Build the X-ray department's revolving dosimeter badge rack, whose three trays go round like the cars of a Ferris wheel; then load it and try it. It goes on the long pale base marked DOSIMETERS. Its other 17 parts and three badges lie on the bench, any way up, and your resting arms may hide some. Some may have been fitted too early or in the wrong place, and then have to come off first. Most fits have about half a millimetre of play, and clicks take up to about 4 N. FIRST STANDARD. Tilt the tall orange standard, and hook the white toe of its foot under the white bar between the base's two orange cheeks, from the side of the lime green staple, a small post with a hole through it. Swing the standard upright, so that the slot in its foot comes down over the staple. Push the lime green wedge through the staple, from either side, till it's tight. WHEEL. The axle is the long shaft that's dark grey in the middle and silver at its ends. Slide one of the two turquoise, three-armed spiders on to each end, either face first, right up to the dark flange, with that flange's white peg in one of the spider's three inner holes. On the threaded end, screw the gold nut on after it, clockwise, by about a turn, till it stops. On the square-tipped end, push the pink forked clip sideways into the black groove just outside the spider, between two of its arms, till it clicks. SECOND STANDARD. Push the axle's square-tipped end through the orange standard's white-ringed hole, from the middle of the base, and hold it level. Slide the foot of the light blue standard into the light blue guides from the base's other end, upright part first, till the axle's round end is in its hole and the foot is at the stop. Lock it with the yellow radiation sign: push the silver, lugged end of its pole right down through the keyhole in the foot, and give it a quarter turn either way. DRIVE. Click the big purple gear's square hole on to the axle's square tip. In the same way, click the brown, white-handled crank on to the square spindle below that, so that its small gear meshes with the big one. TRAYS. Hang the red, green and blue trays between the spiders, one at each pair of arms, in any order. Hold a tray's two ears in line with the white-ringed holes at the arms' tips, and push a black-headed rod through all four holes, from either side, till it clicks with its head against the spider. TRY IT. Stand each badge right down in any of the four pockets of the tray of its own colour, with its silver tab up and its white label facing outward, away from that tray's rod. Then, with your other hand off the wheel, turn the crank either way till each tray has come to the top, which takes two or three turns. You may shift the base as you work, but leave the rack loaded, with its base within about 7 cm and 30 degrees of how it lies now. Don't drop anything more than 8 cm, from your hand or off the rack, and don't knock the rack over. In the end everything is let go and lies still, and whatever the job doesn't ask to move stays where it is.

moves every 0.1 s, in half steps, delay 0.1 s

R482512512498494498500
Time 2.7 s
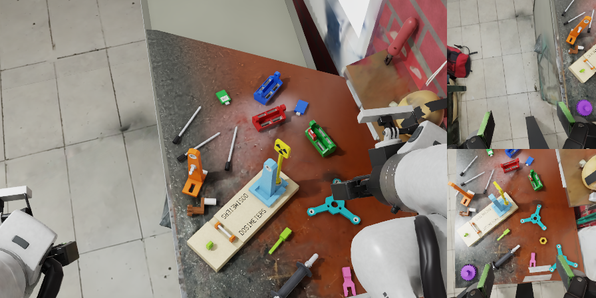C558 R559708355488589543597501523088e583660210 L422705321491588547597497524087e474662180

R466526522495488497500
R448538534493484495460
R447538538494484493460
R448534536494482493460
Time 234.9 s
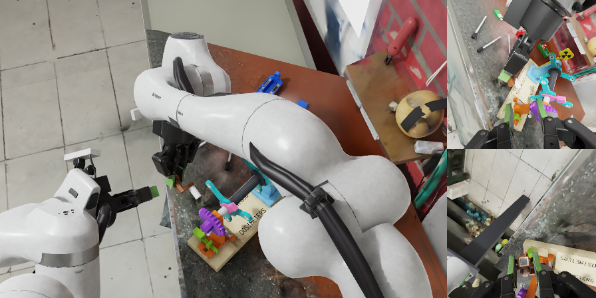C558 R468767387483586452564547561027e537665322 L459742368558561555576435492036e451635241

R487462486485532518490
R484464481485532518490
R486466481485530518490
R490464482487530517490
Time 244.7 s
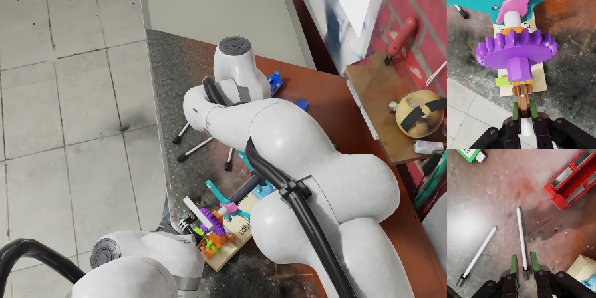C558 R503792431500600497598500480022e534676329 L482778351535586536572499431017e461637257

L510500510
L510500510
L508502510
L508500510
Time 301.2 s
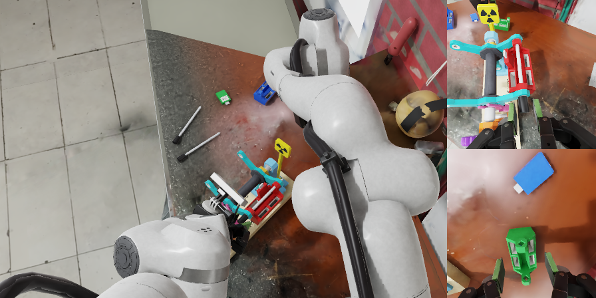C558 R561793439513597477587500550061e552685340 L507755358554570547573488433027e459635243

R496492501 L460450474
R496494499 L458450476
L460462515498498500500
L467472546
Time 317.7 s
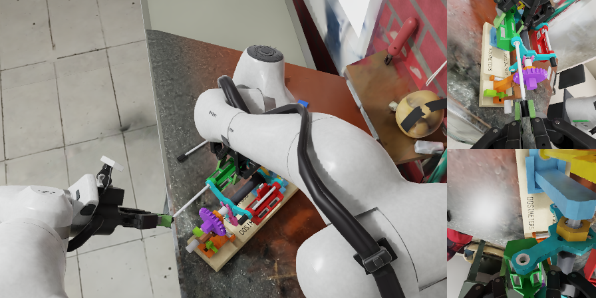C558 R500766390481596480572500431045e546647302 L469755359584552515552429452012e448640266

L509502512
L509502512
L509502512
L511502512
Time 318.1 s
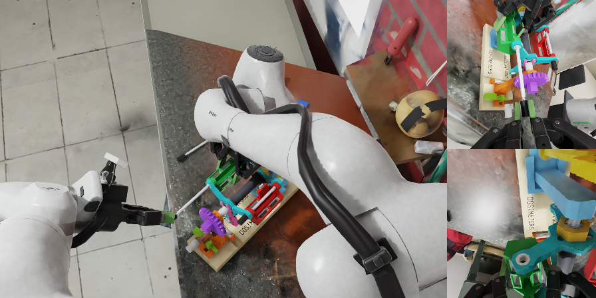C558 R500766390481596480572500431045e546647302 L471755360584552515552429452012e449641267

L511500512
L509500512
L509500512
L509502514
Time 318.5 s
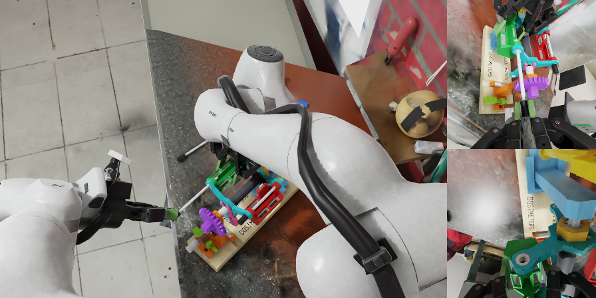C558 R500766390481596480572500431045e546647302 L472755362584552515552429452012e449641268

L511502514
L511502512
L509500512
L509500512
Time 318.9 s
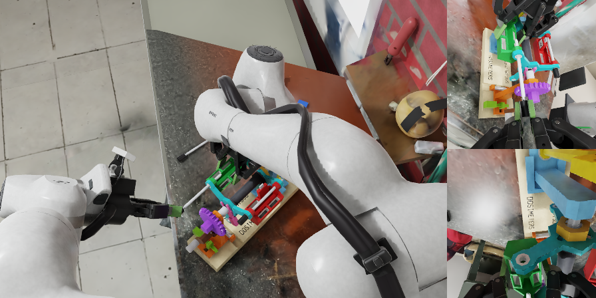C558 R500766390481596480572500431045e546647302 L474755364584552515552429452012e450641269

L509502514
L511502514
L509502512
L509500512
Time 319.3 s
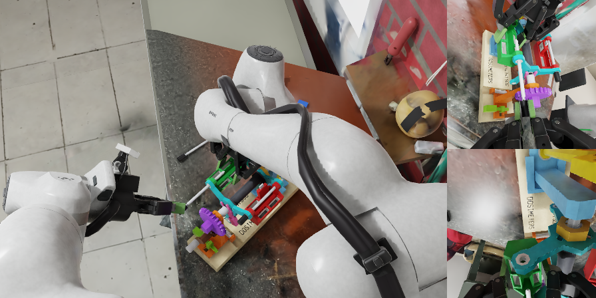C558 R500766390481596480572500431045e546647302 L476755366584552515552429452012e450642270

L509500512
L509502512
L511502512
L509502512
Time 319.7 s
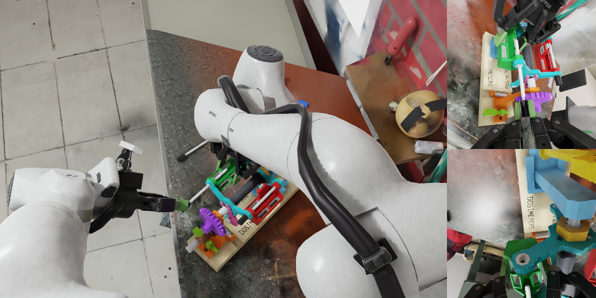C558 R500766390481596480572500431045e546647302 L477755368584552515552429452012e450642271

L509500514
L509500514
L511500514
L511500512
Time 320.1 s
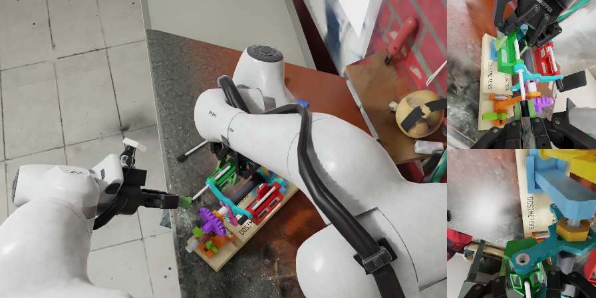C558 R500766390481596480572500431045e546647302 L479755369584552515552429452012e451643272

L509500512
L509500512
L511500514
L511500514
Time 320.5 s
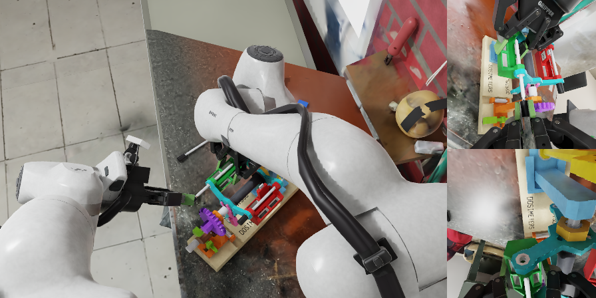C558 R500766390481596480572500431045e546647302 L481755371584552515552429452012e451643273

L511500514
L509500514
L511500514
L511500514
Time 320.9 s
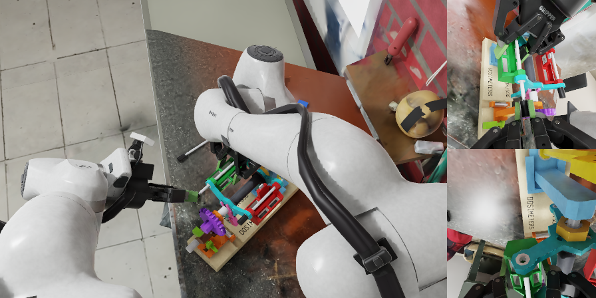C558 R500766390481596479572500431045e546647302 L483755373584552515552429452012e452643274

L511500514
L509500514
L509500514
L512500516
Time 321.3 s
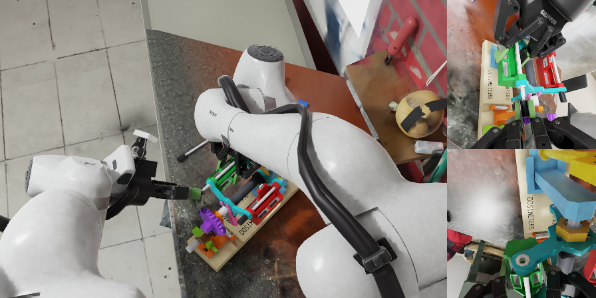C558 R500766390481596480572500431045e546647302 L484755374584552515552429452012e452644275

L514500515
L514500515
L511500514
L511500514
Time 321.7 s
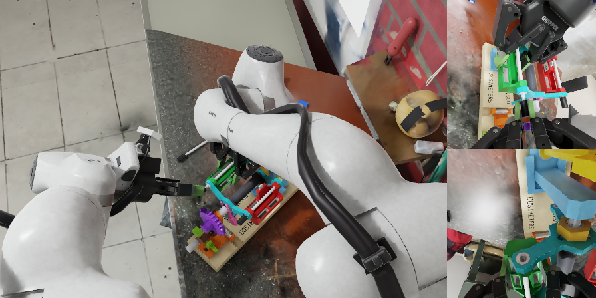C558 R499766390481596480572500431045e545647302 L486755376584552515552429452012e452644276

L512500516
L512500516
L511500514
L508500510
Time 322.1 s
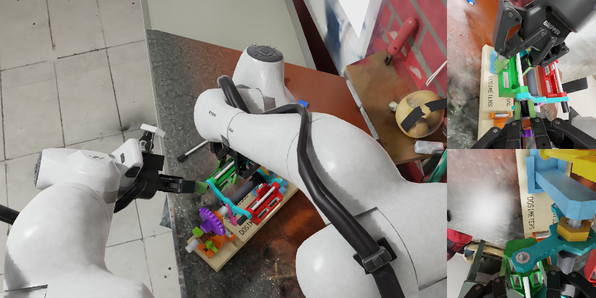C558 R500766390481596480572500431045e546647302 L487755378584552515552429452012e453645277

L504500507
L503500505
L503500505
L503500505
L501500504
L501500504
L501500504
R507488492 L507486496
R512474487 L512474491
R518466480 L521466483
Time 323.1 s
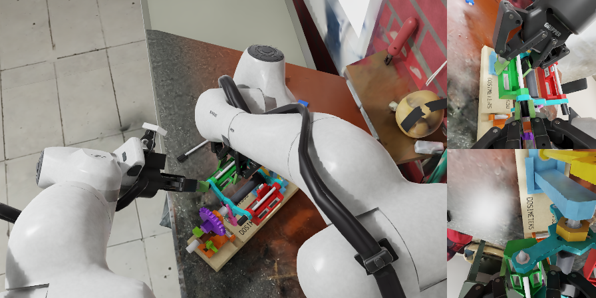C558 R501764389481596480572500431045e547646301 L489753378584552515552429452012e453644276

R522470477 L522468481
R516484480 L517482484
R513490485 L512488489
R510494490 L511492494
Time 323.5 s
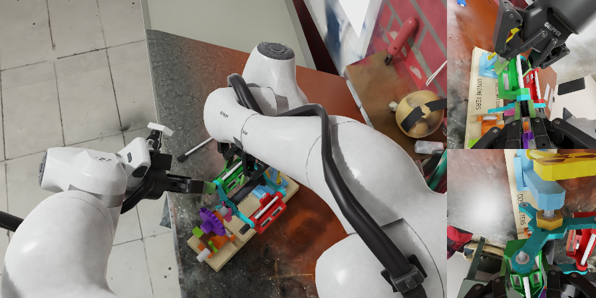C558 R504759386481596480572500431045e551643297 L492749374584552515552429452012e454642271

R510494490 L511492494
R510494490 L509492494
R507498492 L505496497
R503500495
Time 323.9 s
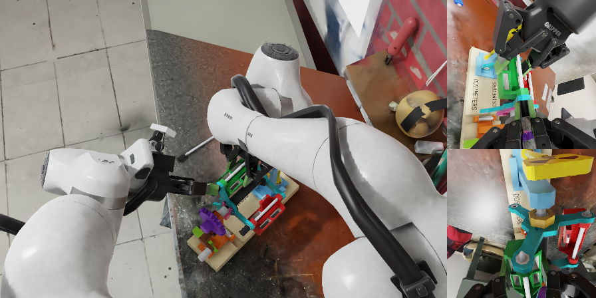C558 R505758385481596480572500431045e552642296 L494748373584552515552429452012e454641269

hold
hold
R500500498
hold
R500500498500500500514
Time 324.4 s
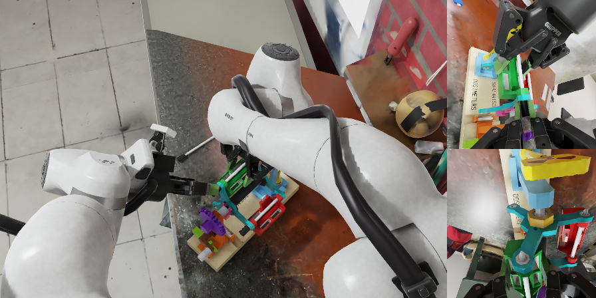C558 R505758385481596480572500431045e552642295 L494748373584552515552429452012e454641269

R500500500500500500510
R500500498500500500510
hold
R508478510
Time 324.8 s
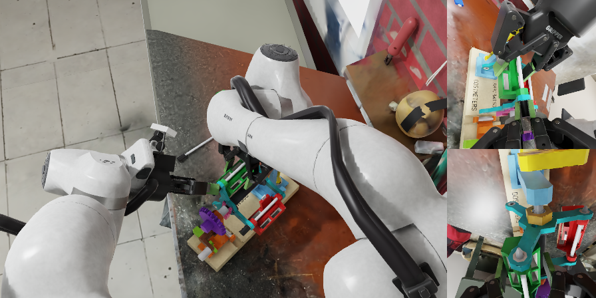C558 R505758384481596479572500431056e553641295 L494748373584552515552429452012e454641269

R511456514
R516434517500498498500
R520432518502496498500
R529434529510488498500
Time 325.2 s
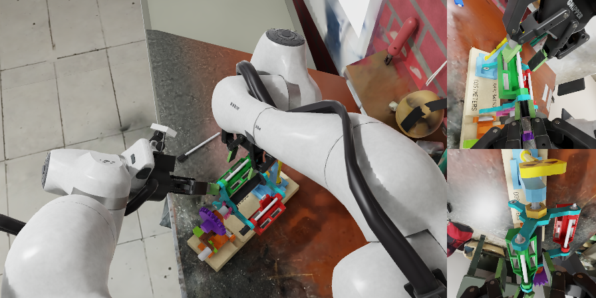C558 R507747387481596480573501432056e555640293 L494748373584552515552429452012e454641269

R536432535514480497500
R539440547518474496500
R537454557521470495500
R522494565521472495488
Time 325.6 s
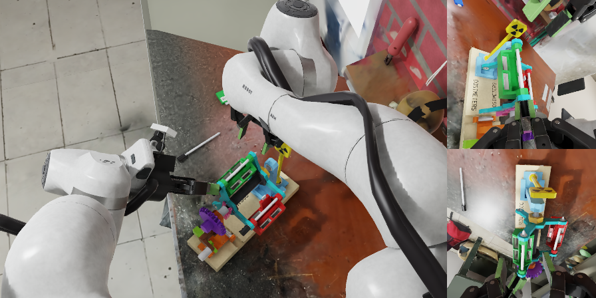C558 R515735396485598490584507447056e557640292 L494748373584552515552429452012e454641269

R511522567518474496488
R503534561514480497491
R503534561514482499500
R503532559514480499500
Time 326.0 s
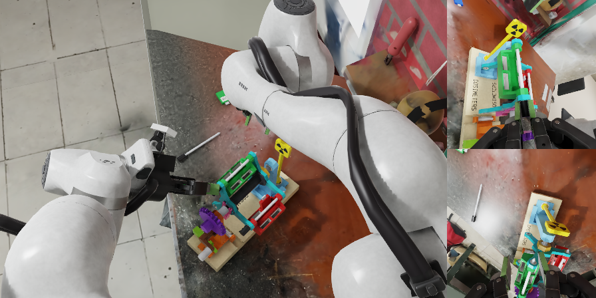C558 R516739408488599499592511462043e554642297 L494748373584552515552429452012e454641269

R500540566514480499500
R496546566516480499500
R496542564516478499500
R497540562516480499500
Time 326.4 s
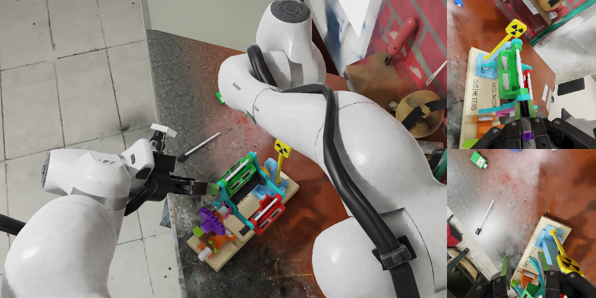C558 R516748420489599509597512478043e550646304 L494748373584552515552429452012e454641269

R491544561514480499500
R486550558514478499500
R483550555514478499500
R481550555516480499500
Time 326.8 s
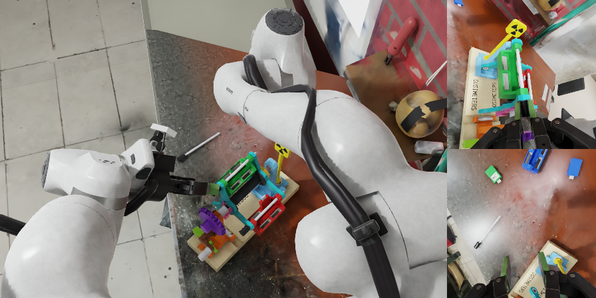C558 R514758432489598517599512495043e546652312 L494748373584552515552429452012e454641269

R481550553516480499500
R481552553516480499500
R489532535508488500500
R491530535508488500500
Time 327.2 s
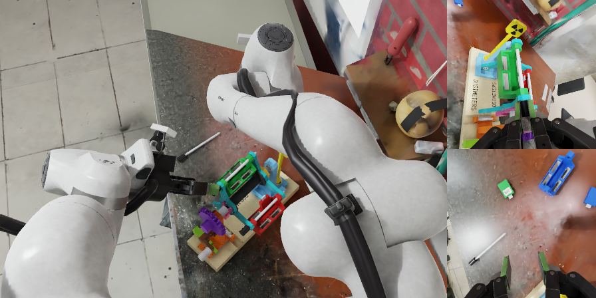C558 R511768441487596525599511508043e543659319 L494748373584552515552429452012e454641269

R484534540512482499500
R479556554516480501500
R481562555516480499500
R481548555516478499500
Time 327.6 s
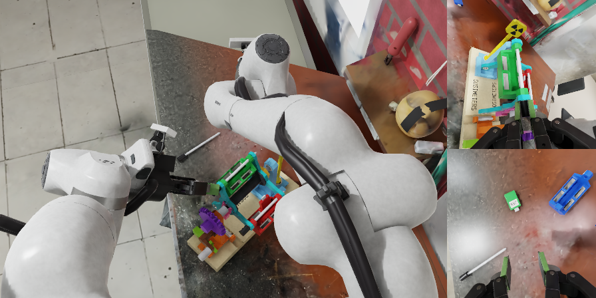C558 R507777449485593532597508523043e542666325 L494748373584552515552429452012e454641269

R479546554516478499500
R489532533508488500500
R490530531508490500500
R488522531508486500500
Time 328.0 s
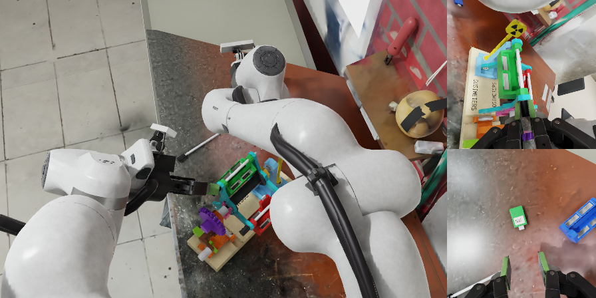C558 R505783457482591538594505534043e542675332 L494748373584552515552429452012e454641269

R487534536510488500500
R492534530508490500500
R491518523506492501500
R493508514504494501500
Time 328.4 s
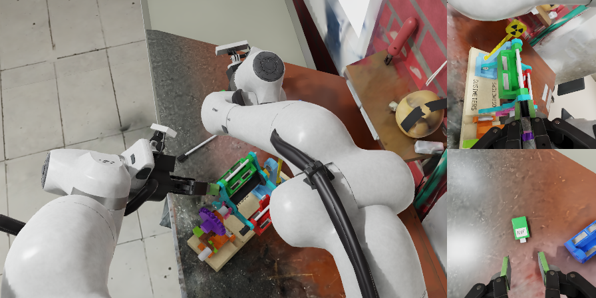C558 R502789462479589541591503541043e542681336 L494748373584552515552429452012e454641269

R499510515
R497512513504496499500
R495512513504494499500
R497514513504494499500
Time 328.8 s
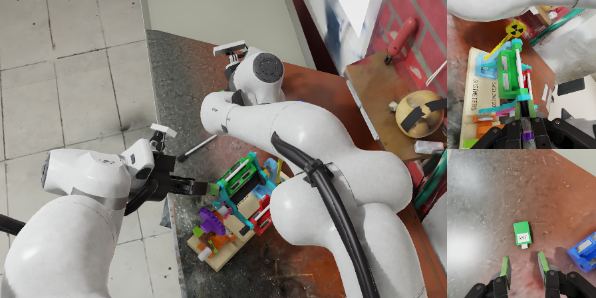C558 R501791464478588542590501544043e543684337 L494748373584552515552429452012e454641269

R499512513
R497512515504496499500
R498508511
R499504506
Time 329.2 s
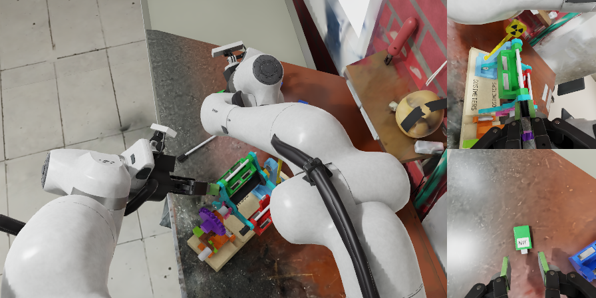C558 R501793466477587544589500546043e543686338 L494748373584552515552429452012e454641269

hold
hold
hold
hold
hold
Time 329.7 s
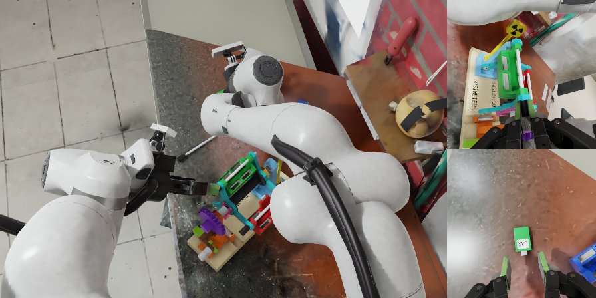C558 R501793466477587544588500547043e543688339 L494748373584552515552429452012e454641269

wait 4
R495512507
R493524514
R495524513
R494516511500500502500
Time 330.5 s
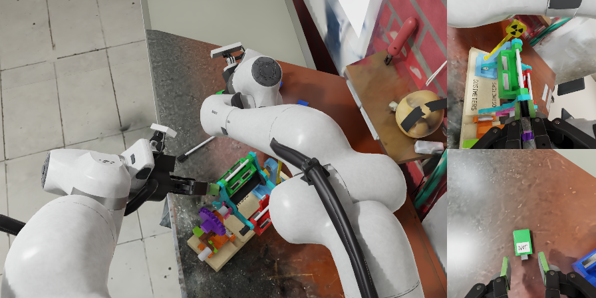C558 R500797468477587544588500547043e543691340 L494748373584552515552429452012e454641269

R496510509
R496514509
R495516507
R495506505
